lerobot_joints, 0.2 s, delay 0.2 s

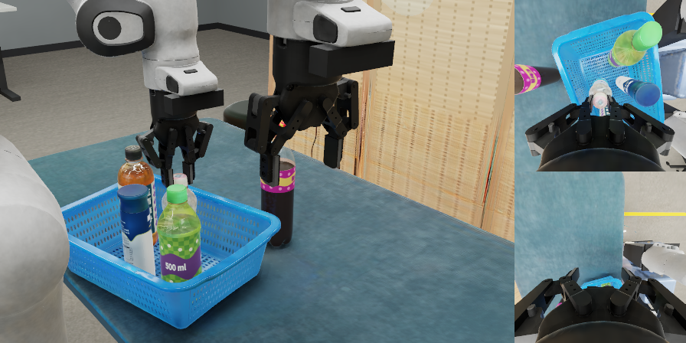R joints -4 -39 -5 -152 -3 112 39, 331 -308 305, -1 1 -100, -100 2 1, 85. L joints -10 -12 -22 -150 -9 139 21, 357 28 173, -1 -3 -100, -100 1 1, 28. Camera -86 -758 569, 56 72 -40, 79 -61 0
{"right_j1.pos": -4.1, "right_j2.pos": -39.3, "right_j3.pos": -5.0, "right_j4.pos": -152.2, "right_j5.pos": -3.2, "right_j6.pos": 112.4, "right_j7.pos": 39.5, "right_grip.pos": 100, "left_j1.pos": -9.8, "left_j2.pos": -12.2, "left_j3.pos": -21.8, "left_j4.pos": -150.5, "left_j5.pos": -9.1, "left_j6.pos": 139.0, "left_j7.pos": 21.2, "left_grip.pos": 33}

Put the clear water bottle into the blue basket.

{"right_j1.pos": -4.1, "right_j2.pos": -39.3, "right_j3.pos": -5.0, "right_j4.pos": -152.2, "right_j5.pos": -3.2, "right_j6.pos": 112.4, "right_j7.pos": 39.5, "right_grip.pos": 100, "left_j1.pos": -9.2, "left_j2.pos": -12.7, "left_j3.pos": -22.2, "left_j4.pos": -151.3, "left_j5.pos": -7.3, "left_j6.pos": 138.9, "left_j7.pos": 19.5, "left_grip.pos": 69}
